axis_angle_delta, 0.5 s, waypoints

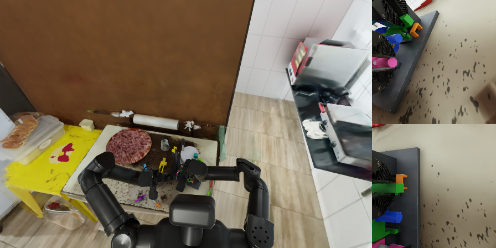R 436 0 67, 23 -9 -97, 39 92 0, 14. L 440 108 66, 39 -60 -70, 33 80 -50, 15. Camera -121 26 1207, 68 1 -73, 4 -100 2

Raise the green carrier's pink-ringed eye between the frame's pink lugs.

right position: 0.0 0.0 0.0; rotation: 0.11 -0.31 -0.94 0.1; gripper: 0.0
left position: 0.8 -0.3 0.1; gripper: 0.0
